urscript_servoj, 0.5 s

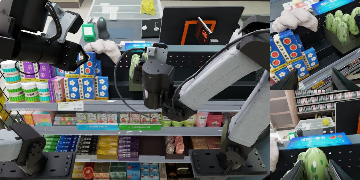R joints 64 89 24 61 63 11, 275 -54 185, 100 3 -3, 2 -99 -13, 31. L joints -38 42 52 -49 -7 -5, 201 146 255, 68 -39 -62, -50 -87 0, 41. Camera -232 2 566, 69 -2 -72, -2 -100 1
servoj([1.1202, 1.5455, 0.4119, 1.0687, 1.0909, 0.1873]) # right
rq_move(174) # right
servoj([-0.6688, 0.7275, 0.9041, -0.8582, -0.1190, -0.0917]) # left
rq_move(148) # left

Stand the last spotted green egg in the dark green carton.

servoj([1.1286, 1.6672, 0.3749, 1.2412, 1.1030, 0.1891]) # right
rq_move(185) # right
rq_move(151) # left
